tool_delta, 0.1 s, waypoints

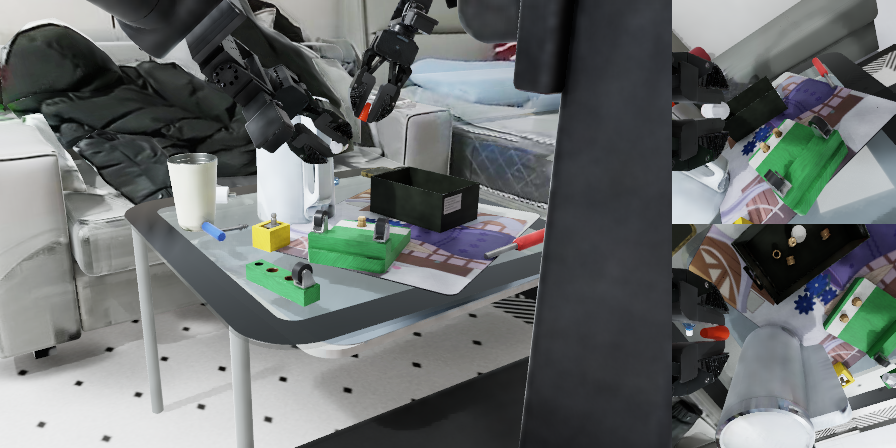R 57 203 1241, -40 90 -18, -90 -43 -12, 18. L -2 206 960, 61 59 53, -72 69 7, 15. Camera 387, 0 33 94, 100 0 0

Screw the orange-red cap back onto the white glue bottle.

R553516487475504478482 L499499500500500577485
